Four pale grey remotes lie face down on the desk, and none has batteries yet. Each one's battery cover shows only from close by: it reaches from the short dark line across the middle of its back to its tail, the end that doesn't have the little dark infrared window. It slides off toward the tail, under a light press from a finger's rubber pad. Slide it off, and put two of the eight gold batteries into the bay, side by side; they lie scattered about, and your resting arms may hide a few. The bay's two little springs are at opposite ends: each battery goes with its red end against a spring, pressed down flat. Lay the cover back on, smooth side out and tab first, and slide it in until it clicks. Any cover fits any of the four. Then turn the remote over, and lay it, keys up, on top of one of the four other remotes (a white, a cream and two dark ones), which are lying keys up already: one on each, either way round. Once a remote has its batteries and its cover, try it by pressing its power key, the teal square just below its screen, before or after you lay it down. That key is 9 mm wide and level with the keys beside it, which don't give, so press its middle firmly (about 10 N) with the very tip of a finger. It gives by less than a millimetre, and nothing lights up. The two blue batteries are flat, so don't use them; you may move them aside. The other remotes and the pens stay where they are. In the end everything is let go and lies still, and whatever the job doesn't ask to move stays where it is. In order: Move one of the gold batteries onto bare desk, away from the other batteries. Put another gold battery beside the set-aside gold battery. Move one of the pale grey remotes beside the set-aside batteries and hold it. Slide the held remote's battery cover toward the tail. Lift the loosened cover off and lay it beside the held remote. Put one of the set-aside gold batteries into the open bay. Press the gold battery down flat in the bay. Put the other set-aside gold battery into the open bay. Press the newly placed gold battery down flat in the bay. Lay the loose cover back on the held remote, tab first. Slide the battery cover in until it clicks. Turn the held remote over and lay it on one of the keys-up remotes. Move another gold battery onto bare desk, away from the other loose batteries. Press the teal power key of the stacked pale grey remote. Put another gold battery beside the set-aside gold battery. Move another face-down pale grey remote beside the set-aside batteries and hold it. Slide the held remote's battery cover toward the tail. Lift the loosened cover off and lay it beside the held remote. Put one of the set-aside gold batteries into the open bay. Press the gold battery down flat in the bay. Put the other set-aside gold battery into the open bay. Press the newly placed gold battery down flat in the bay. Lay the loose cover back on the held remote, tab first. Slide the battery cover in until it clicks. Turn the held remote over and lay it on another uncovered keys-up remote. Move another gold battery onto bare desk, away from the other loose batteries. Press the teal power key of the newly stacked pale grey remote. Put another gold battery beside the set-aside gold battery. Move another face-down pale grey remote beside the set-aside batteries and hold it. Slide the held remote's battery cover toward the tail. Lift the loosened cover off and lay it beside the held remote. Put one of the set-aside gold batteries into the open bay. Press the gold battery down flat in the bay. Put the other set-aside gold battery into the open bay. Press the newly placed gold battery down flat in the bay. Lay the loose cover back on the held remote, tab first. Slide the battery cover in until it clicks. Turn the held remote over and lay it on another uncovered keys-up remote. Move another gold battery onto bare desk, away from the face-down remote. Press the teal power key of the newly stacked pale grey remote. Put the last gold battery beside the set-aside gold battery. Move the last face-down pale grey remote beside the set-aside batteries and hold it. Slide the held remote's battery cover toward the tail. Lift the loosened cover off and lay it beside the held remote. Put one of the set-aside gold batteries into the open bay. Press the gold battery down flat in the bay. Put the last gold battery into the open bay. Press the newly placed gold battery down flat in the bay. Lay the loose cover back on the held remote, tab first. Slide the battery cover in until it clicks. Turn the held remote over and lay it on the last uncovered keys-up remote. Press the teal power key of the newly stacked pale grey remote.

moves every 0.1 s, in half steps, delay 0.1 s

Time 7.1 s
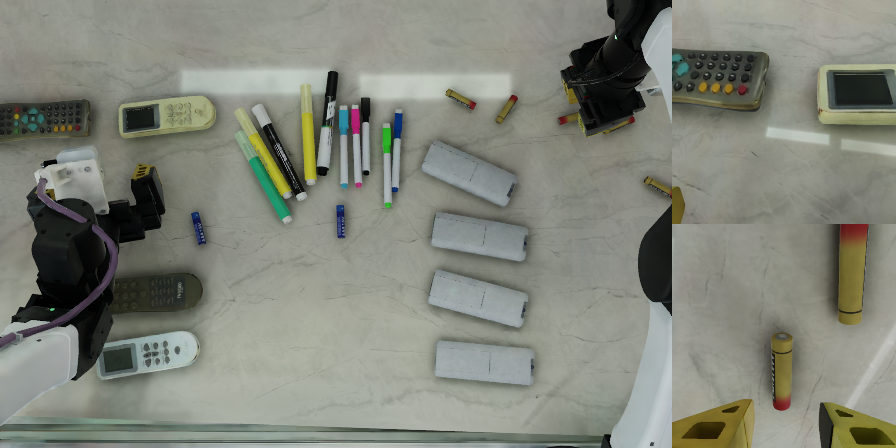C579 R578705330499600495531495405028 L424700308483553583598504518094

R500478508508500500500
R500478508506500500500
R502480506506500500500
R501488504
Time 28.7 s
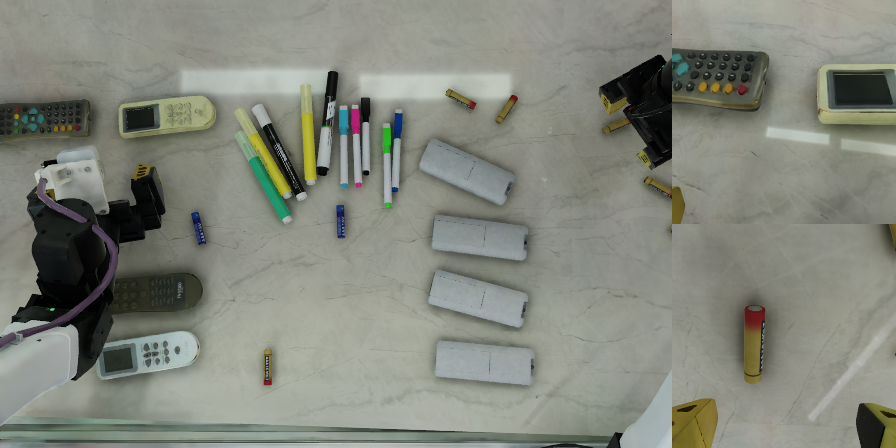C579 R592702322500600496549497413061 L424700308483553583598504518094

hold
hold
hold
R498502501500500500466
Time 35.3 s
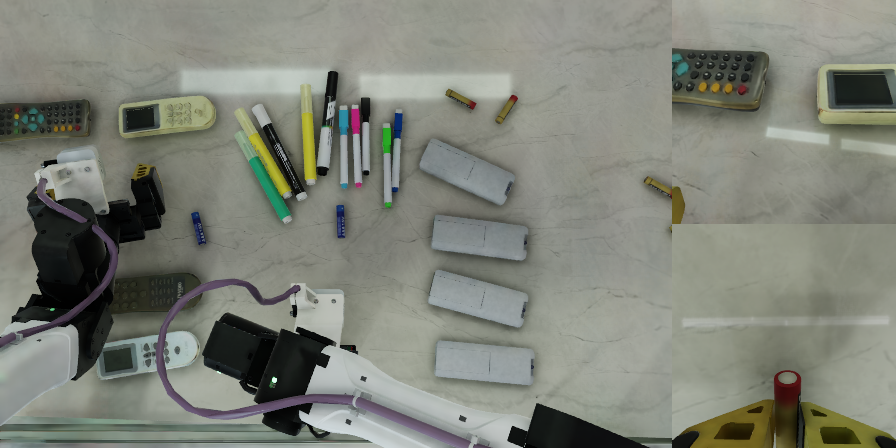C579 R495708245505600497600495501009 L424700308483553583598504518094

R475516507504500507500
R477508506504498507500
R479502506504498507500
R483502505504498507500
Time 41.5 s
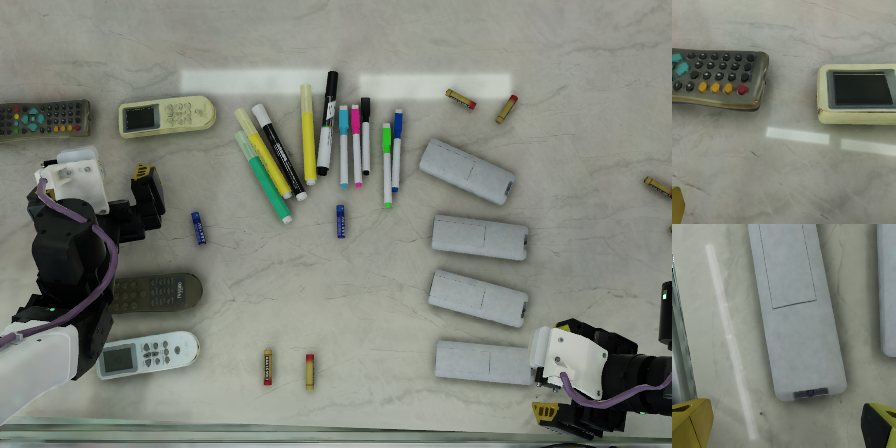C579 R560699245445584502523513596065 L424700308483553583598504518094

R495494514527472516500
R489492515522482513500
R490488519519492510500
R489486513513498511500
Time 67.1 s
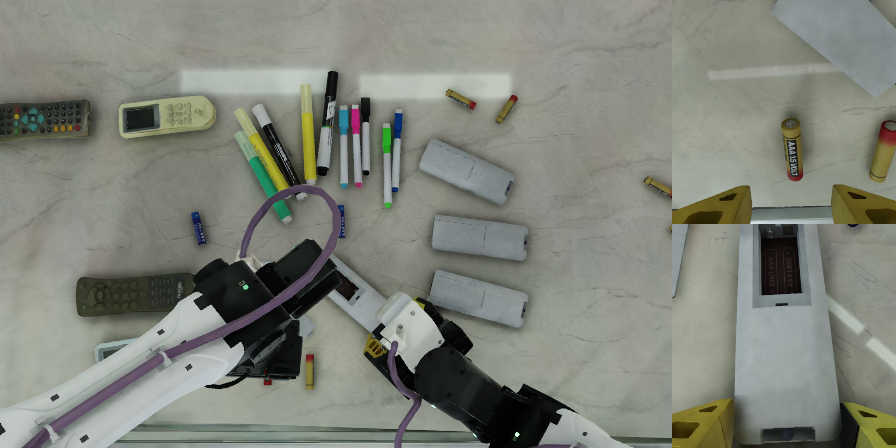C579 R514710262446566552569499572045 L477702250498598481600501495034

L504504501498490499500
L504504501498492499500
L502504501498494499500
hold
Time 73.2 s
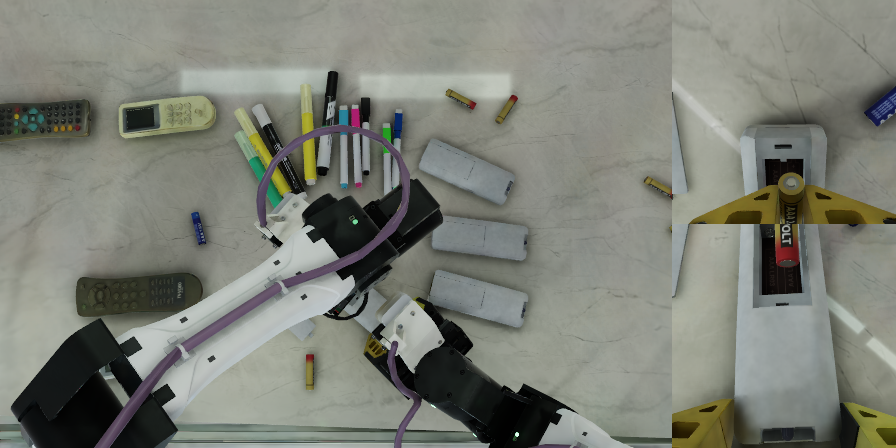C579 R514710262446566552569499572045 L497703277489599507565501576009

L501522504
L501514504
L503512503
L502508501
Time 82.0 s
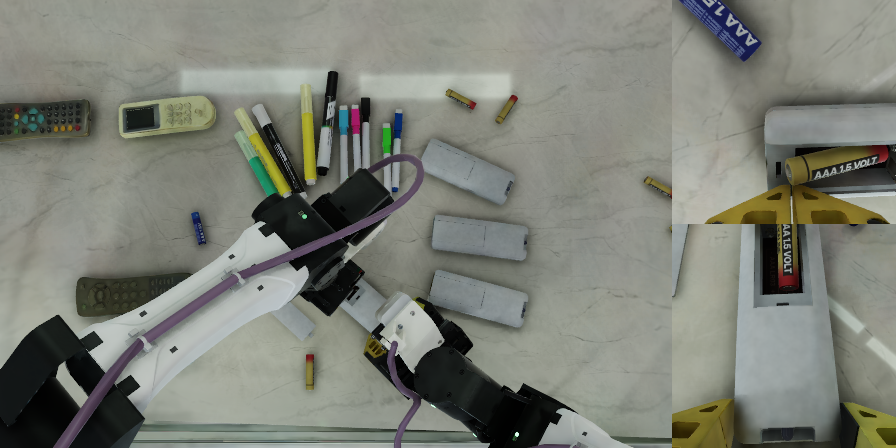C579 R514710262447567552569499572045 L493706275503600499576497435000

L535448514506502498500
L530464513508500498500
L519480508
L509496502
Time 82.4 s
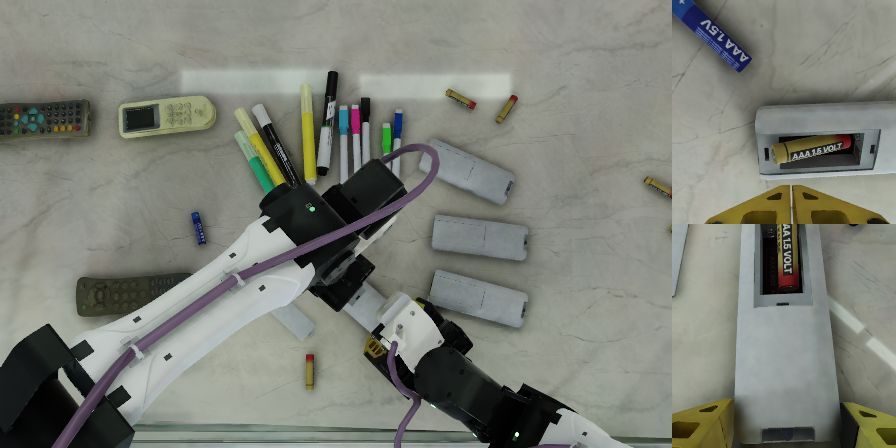C579 R514710262447567552569499572045 L496700277504600500575497434000

L507496502
L509496504
L510496506
L510498506
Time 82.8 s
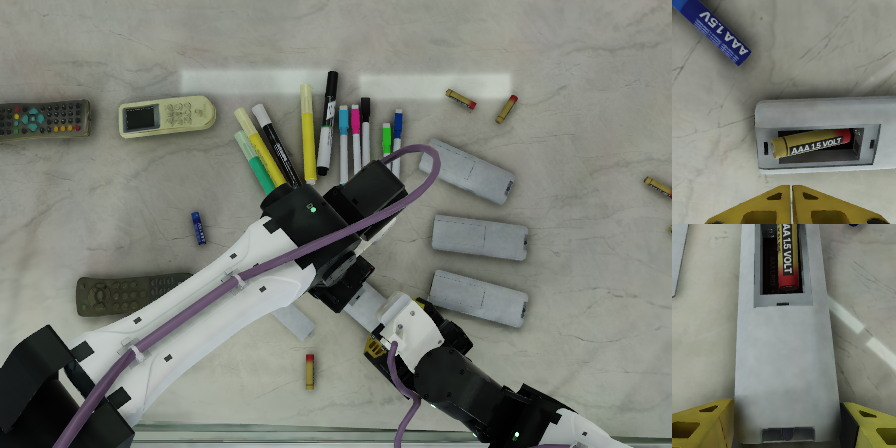C579 R514710262447567552569499572045 L496699276503600500576498435000

L508500506
L503504503
L501506502
L501506502
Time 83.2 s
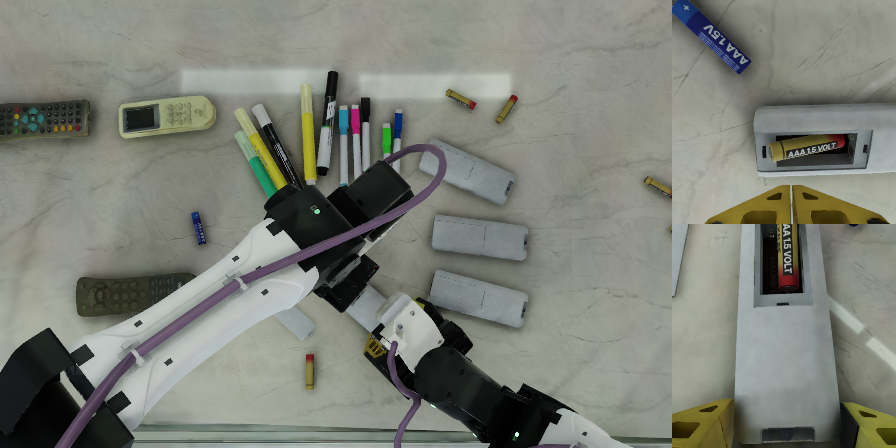C579 R514710262447567552569499572045 L497698277503600502576499435000

L502506499
L502506499
L502506499
L500506500
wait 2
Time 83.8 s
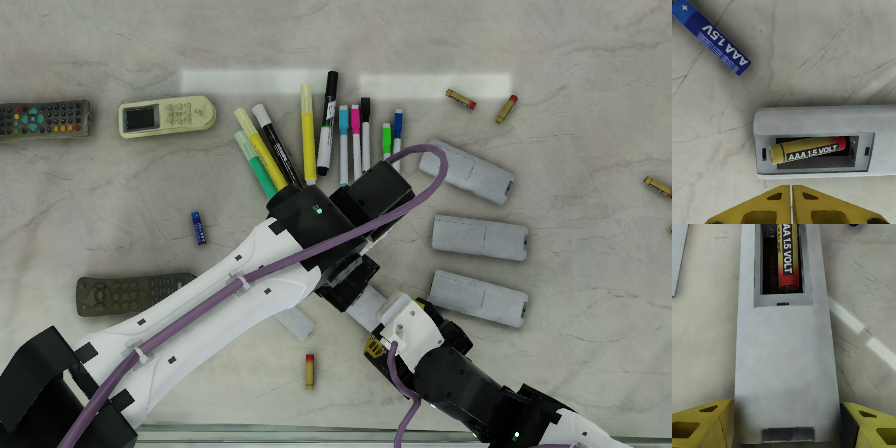C579 R514710262447567552569499572045 L497699277503600502576499435000

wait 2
L500506500498500501500
L498510501
L498520501497500503500
L498526499497500503500
L498534501
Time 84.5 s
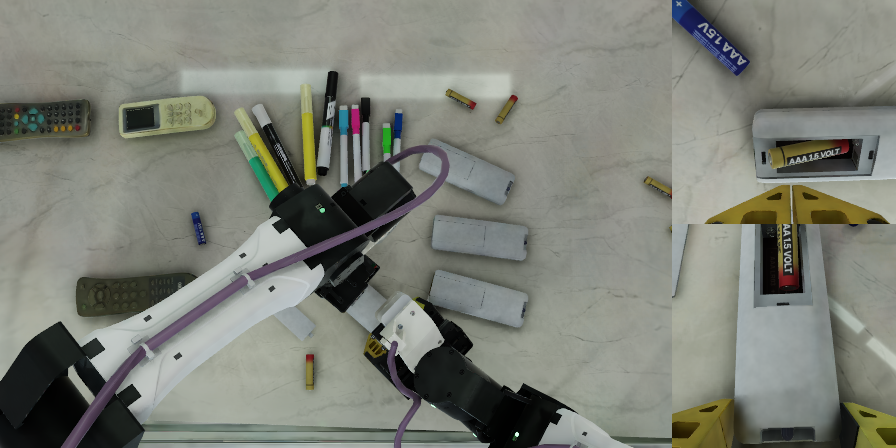C579 R514710262447567552569499572045 L497701276501600500576499435000

L501538502499500502500
L501540502
L498546501
L495542497
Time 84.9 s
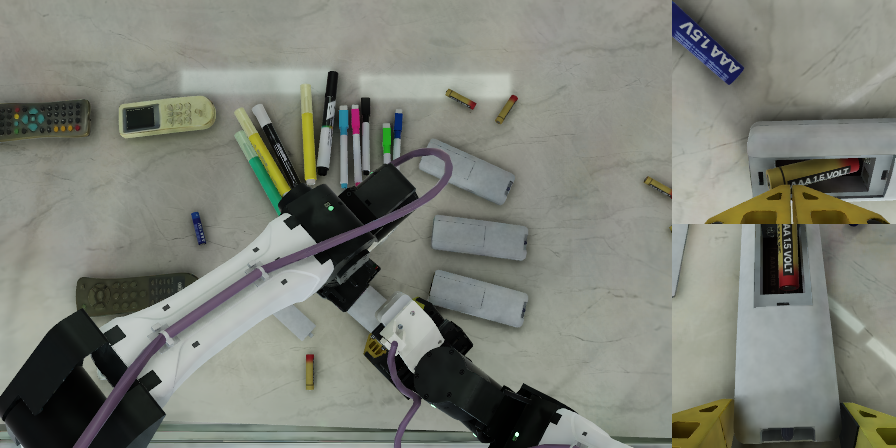C579 R514710262447567552569499572045 L497705276499600499576500435000

L492548494
L492550494
L492552494
L492552494
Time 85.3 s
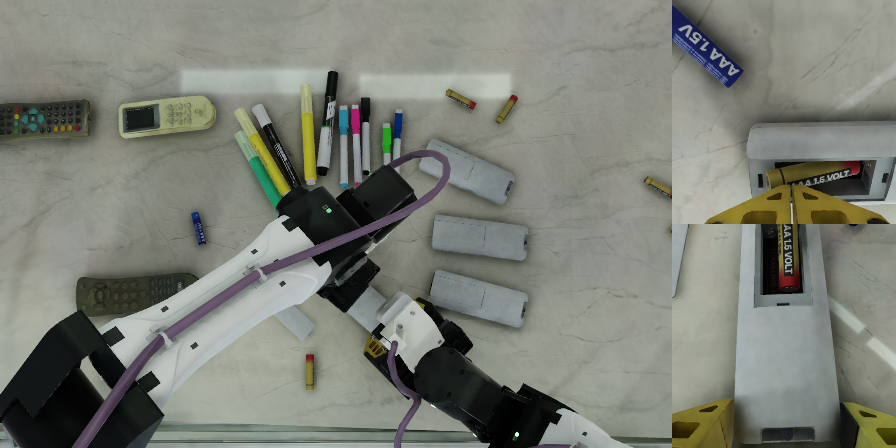C579 R514710262447567552569499572045 L497705277500600500576499435000

L492552494
L490550494
L490550494
L492550494
L492550494
L492550494
L490550494
L487538491495500505500
L482526486493500506500
L484502488493500506500
L487478489493500506500
L490466494497500503500
L498458501
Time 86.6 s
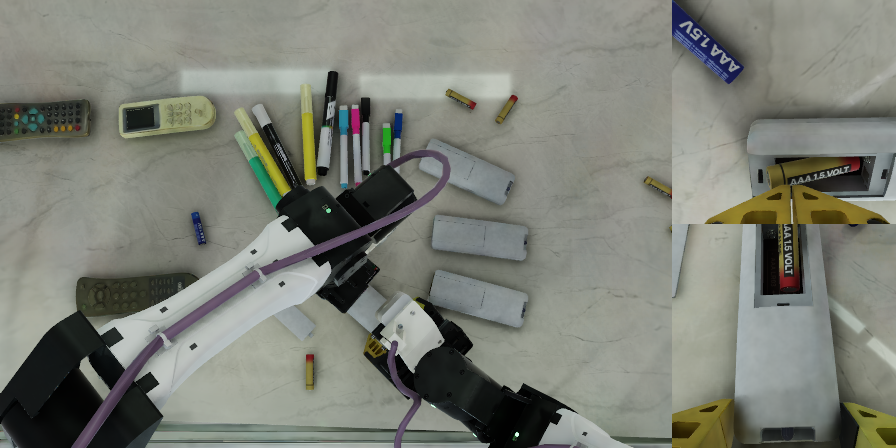C579 R514710262446566552569499572044 L497704276500600499576500435000

L498468499
L493478498
L490492492
L487494491
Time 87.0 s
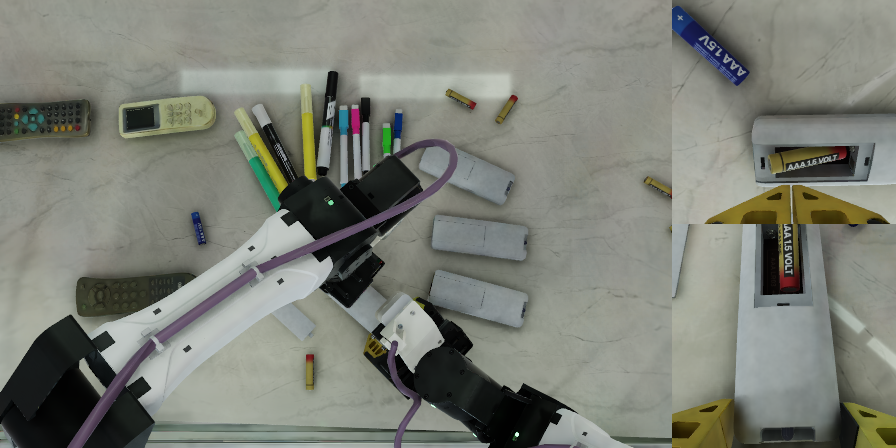C579 R514710262446566552569499572044 L498700277500600500576500435000

L490494494
L492494494
L493494496
L495494497
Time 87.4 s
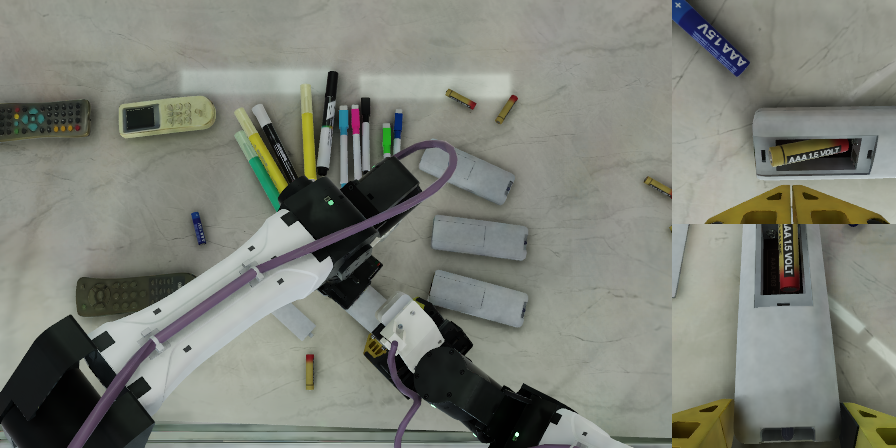C579 R514710262446566552569499572044 L497700277499600499576500435000

L498494499
L499496498
L500496500
L500496500
L500496500
L500496500
L500496500
L500496500
L502496499
hold
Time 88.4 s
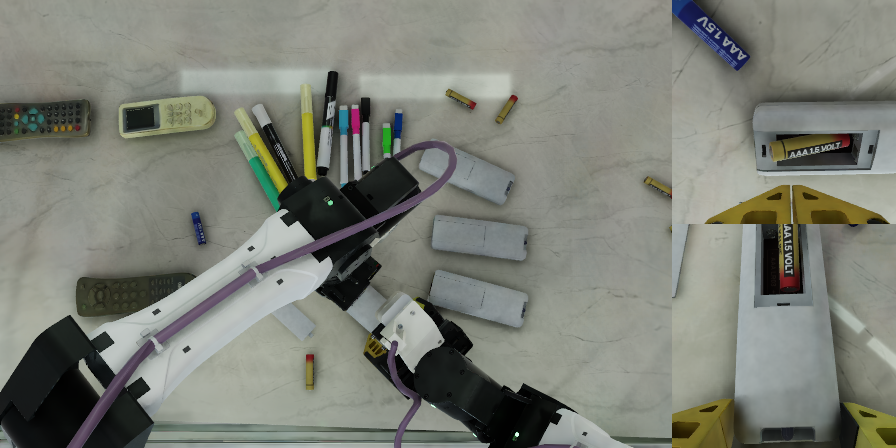C579 R514710262446566552569499572044 L497700276499600498576500435000

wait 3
L490498509501502498500
L479496522
L475504525
L476516527
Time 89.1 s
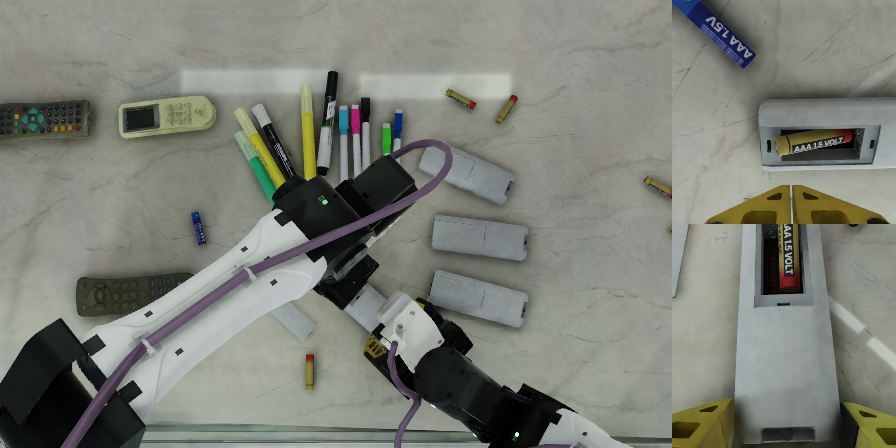C579 R514710262446566552569499572044 L496698277500600499576500435000

L488526516
L502530506
L510524508503506497500
L510520508503504497500
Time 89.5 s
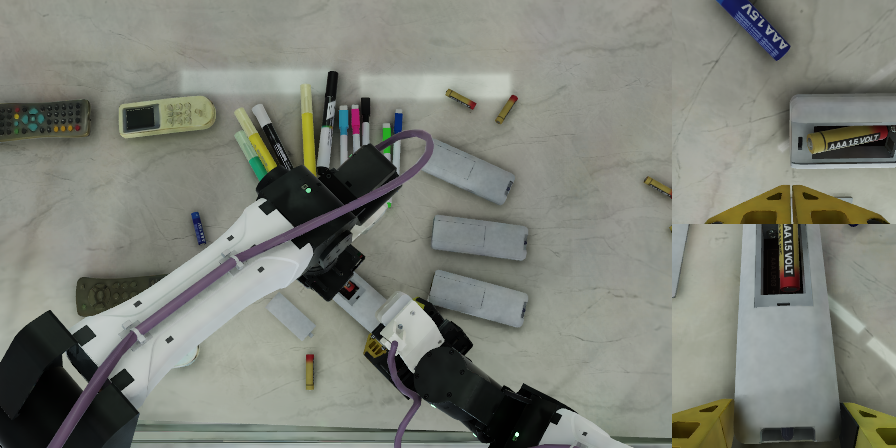C579 R514710262446566552569499572044 L492700279498600498576500435000

L511516510
L508516508
L508516508
L508516508
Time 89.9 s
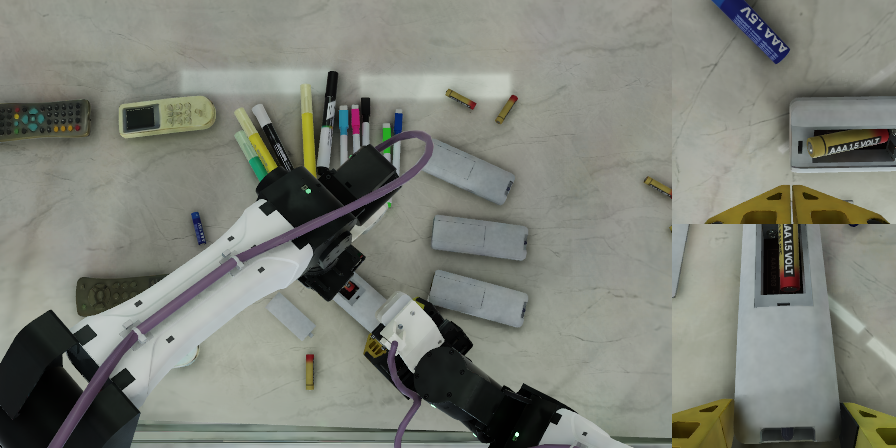C579 R514710262446566552569499572044 L493700279499600498576500435000

L508516506
L505514505
L501512502
L500512500
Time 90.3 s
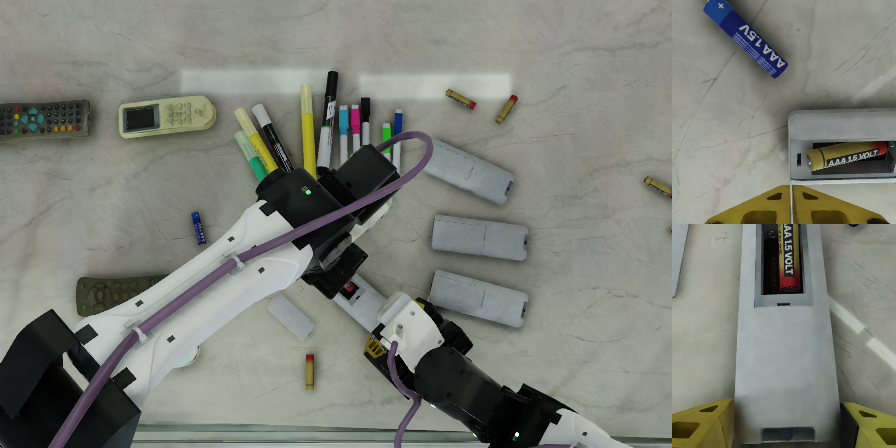C579 R514710262446566552569499572044 L494701280501600500575500434000

L498512499
L498510499
L498508499
hold
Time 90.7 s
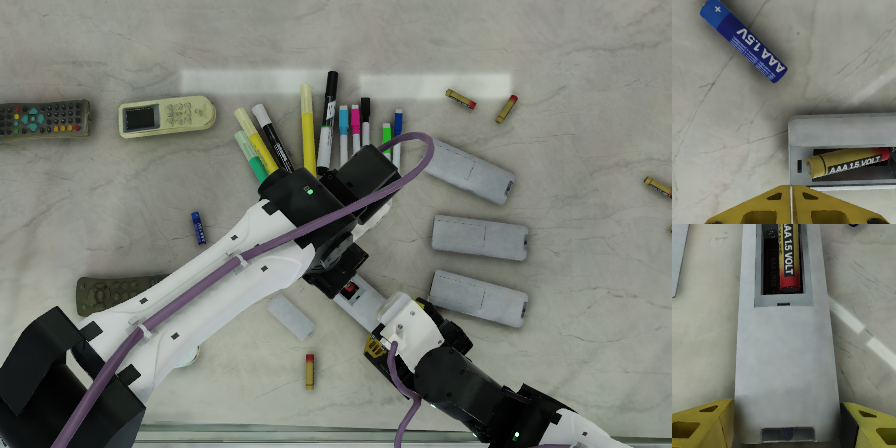C579 R514710262446566552569499572044 L494702280500600500575500434000

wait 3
L499502498
L499506498
L499512498
L499520498
L503526497
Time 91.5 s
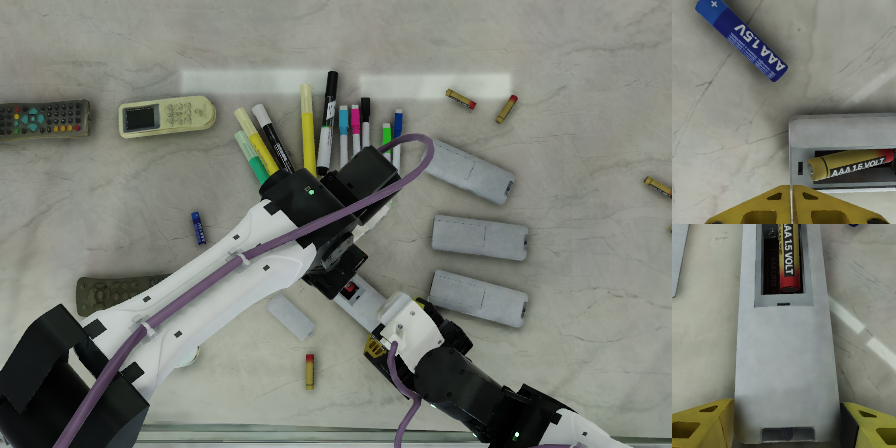C579 R514710262446566552569499572044 L493703280500600499575500434000

L505528497
L511524493499498496500
L517522487
L525520477498498492500
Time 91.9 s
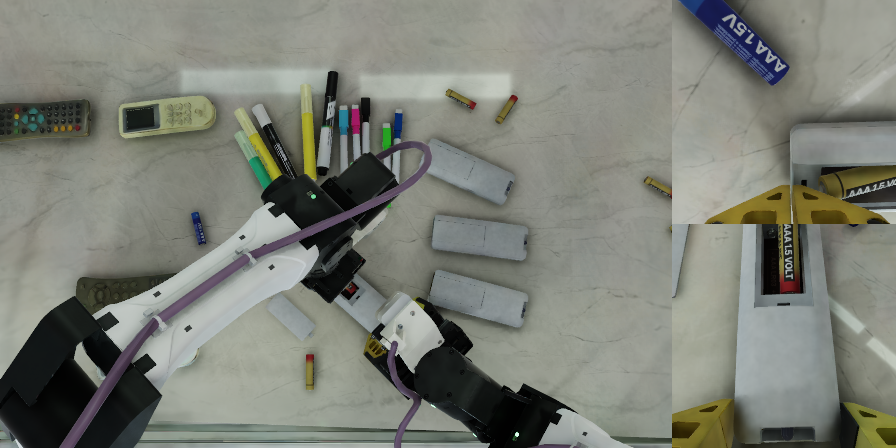C579 R514710262446566552569499572044 L493707279499600498575500434000

L528524466496498491500
L533526460493498489500
L535530454489498488500
L535530454487500489500
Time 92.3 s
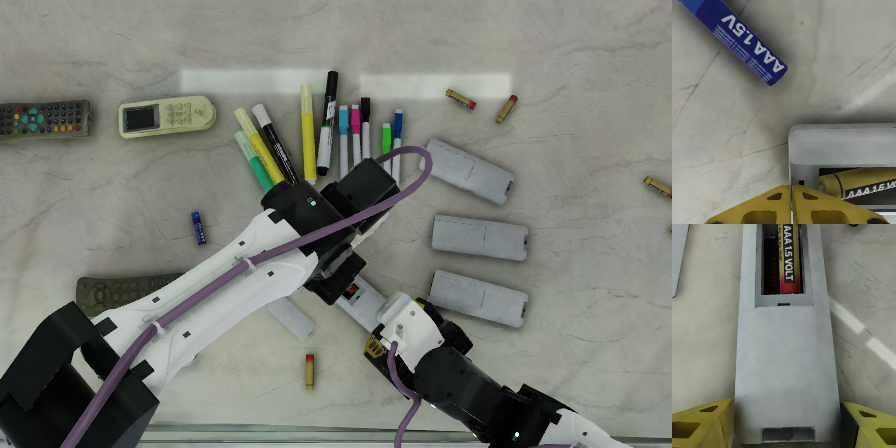C579 R514710262446566552569499572044 L493707279499600501575501434000

L537530453484500488500
L537530453484500488500
L537530453484500488500
L537530453484500488500
L537530453482500488500
L537530453482502488500
L537530453482502488500
L537530453482502488500
L537530453482502488500
L542532446482502488500
L548536438482502488500
L548536438482502488500
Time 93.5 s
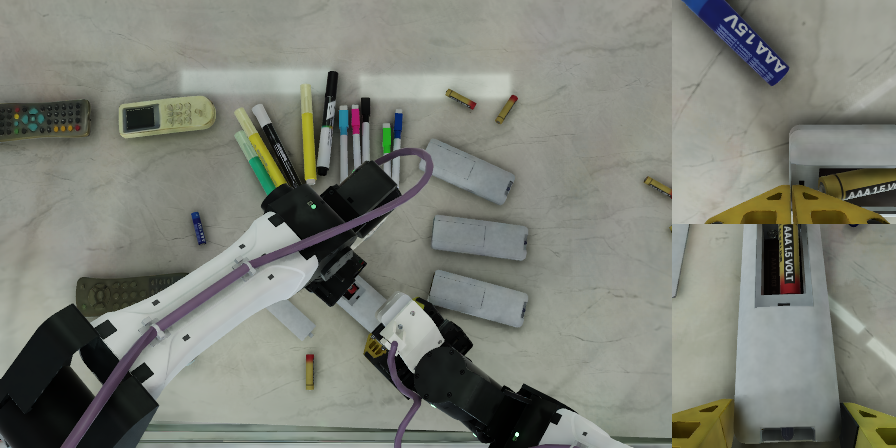C579 R514710262446566552569499572044 L493707279498600502576503435000

L549536436482502486500
L549536436479502485500
L549536436477502483500
L549536436477502483500
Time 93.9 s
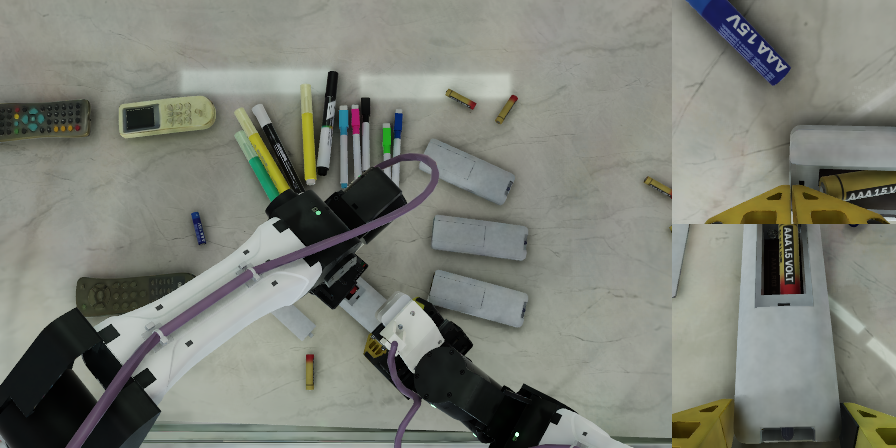C579 R514710262446566552569499572044 L493707279496600505576506435000

L549536436477502481500
L549536436477502481500
L549536436475502482500
L549536436475502484500
L549536436475502484500
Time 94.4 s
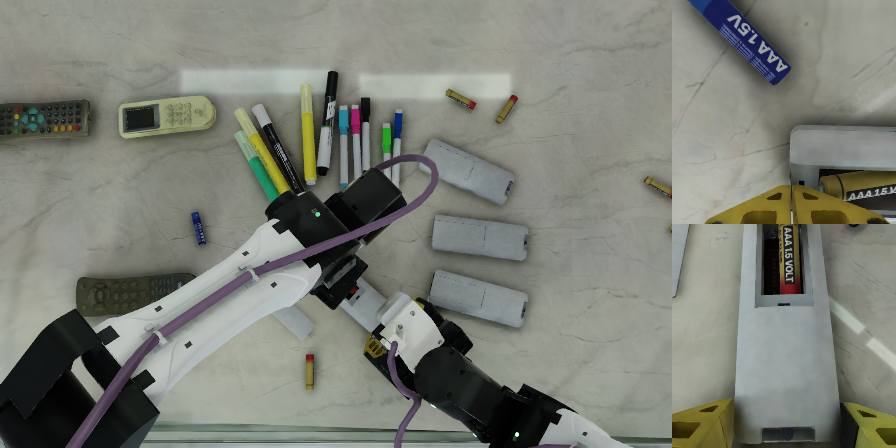C579 R514710262446566552569499572044 L493707279497600506576506435000

L556540430475502484500
L560542422475502484500
L555544426475502484500
L541544436476500488500
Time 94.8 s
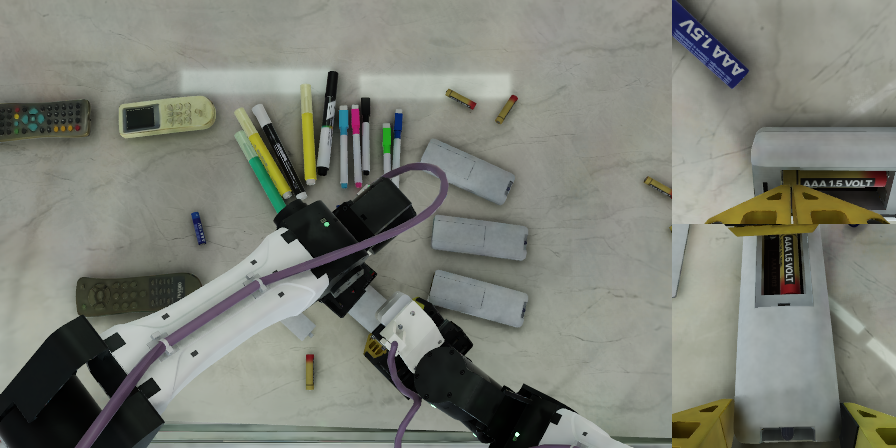C579 R514710262446566552569499572044 L497707276500600505575503434000

L526540450477498491500
L524540450477498491500
L525540452479498491500
L523540453479500491500
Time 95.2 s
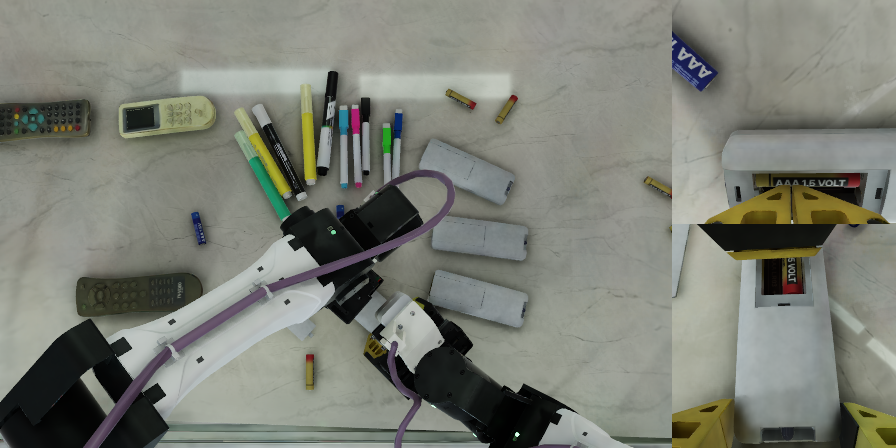C579 R514710262446566552569499572044 L498708275501600504575502434000

L525540452477500491500
L523540453477500491500
L523540453479500491500
L522540451477500491500
L518534456478500495500
L512528460479500497500
L503512470480500503500
L493496481483500506500
L492476492485500506500
L488454503488500503500
L492446508492500500500
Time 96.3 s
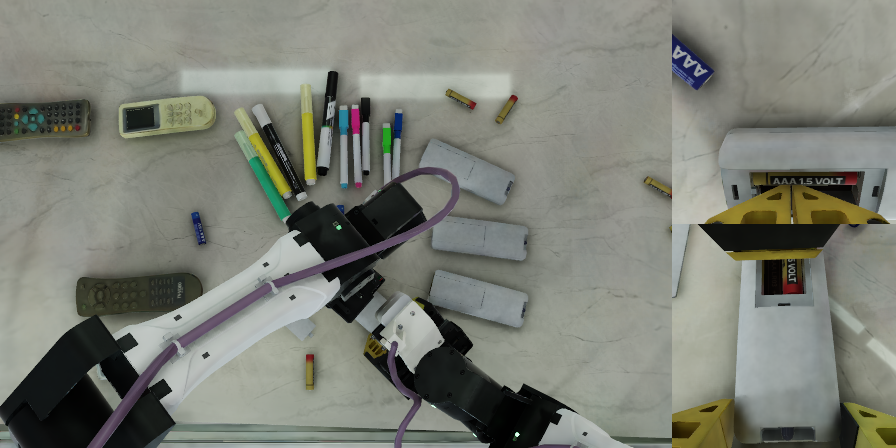C579 R514710262446566552569499572044 L498707274499600501575502434000

L495444514497498497500
L494458508
L496468499
L497470497
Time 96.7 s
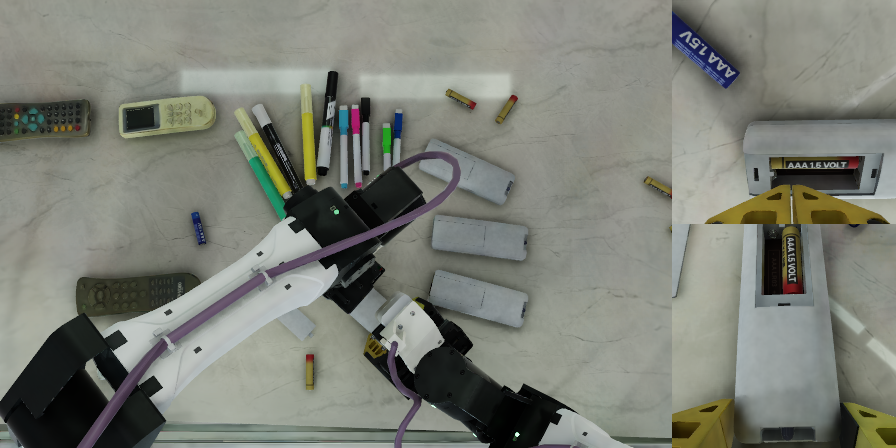C579 R514710262446566552569499572044 L498703276499600501575501434000

L499470498
L502470499
L502470499
L502474499
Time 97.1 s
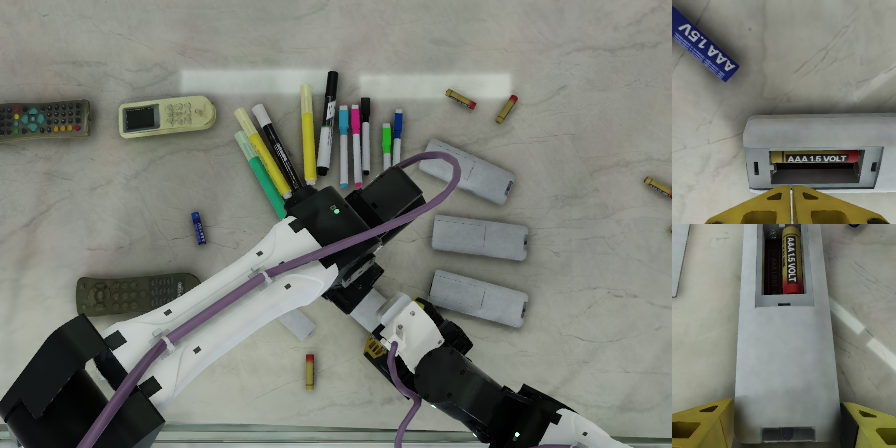C579 R514710262446566552569499572044 L498703276498600500575501434000

L500480500
L498484501
L501484502
L503488503
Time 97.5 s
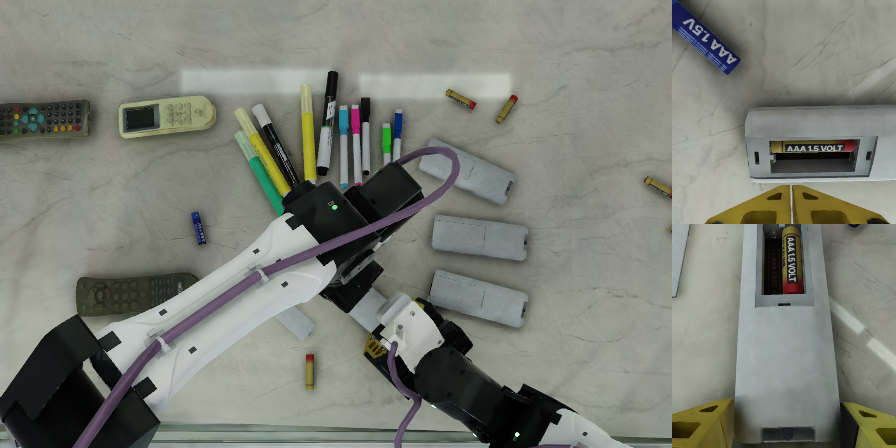C579 R514710262446566552569499572044 L497701276499600498575500434000

L502494501
hold
hold
hold
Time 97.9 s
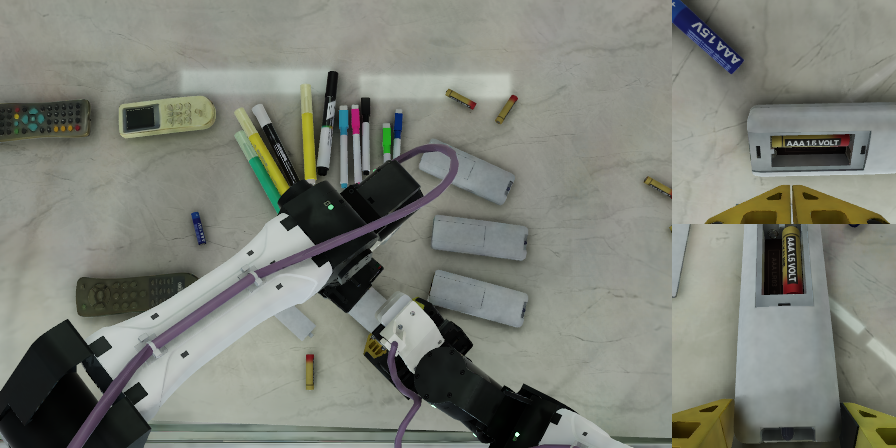C579 R514710262446566552569499572044 L498699276500600499575500434000

L512504489489502490500
L522504480480502480500
L532506473468502465500
L540506471461502452500
L535518476463502452500
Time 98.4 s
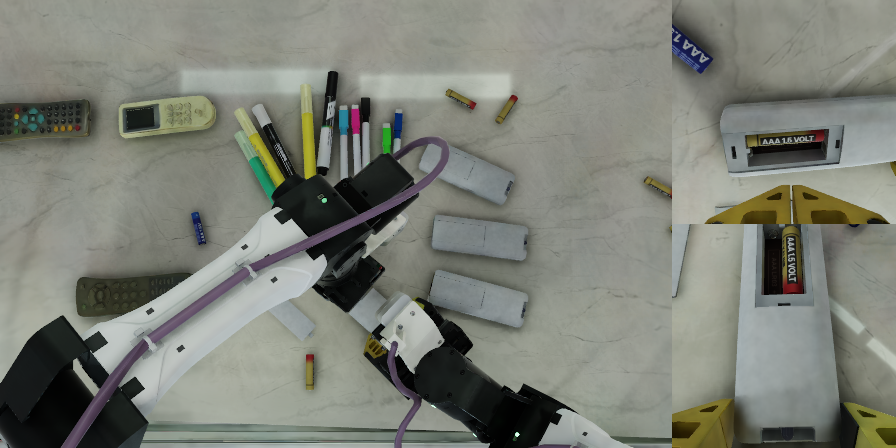C579 R514710262446566552569499572044 L500699274509599489575486435000

L530528480468502455500
L522538488479504468500
L515546494488504478500
L511552495495504487500
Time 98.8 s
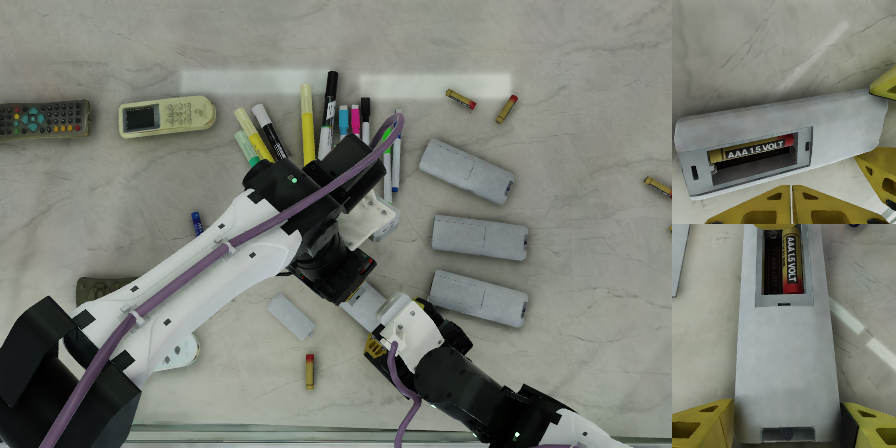C579 R514710262446566552569499572044 L502701272526593475571464439000

L507560494494504493500
L504560493495502495500
L505562495
L500562492494500500500
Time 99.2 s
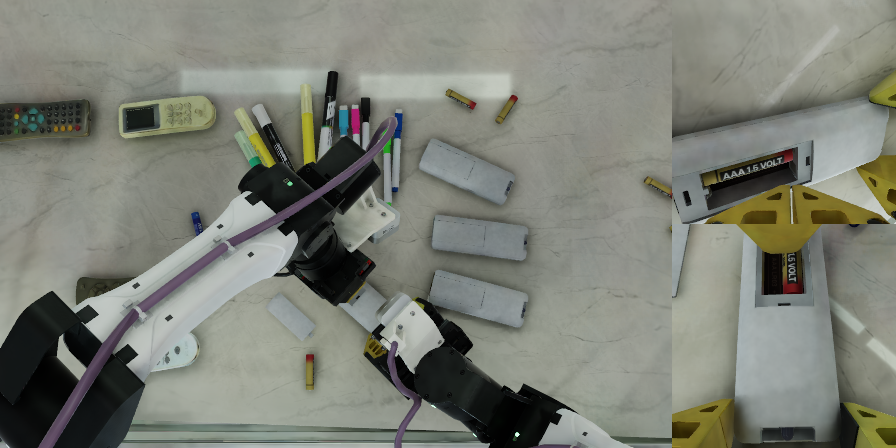C579 R514710262446566552569499572044 L502703272530592475569461439000

L500558494494500502500
L500552494494500502500
L500548494494500502500
L500546492494500502500
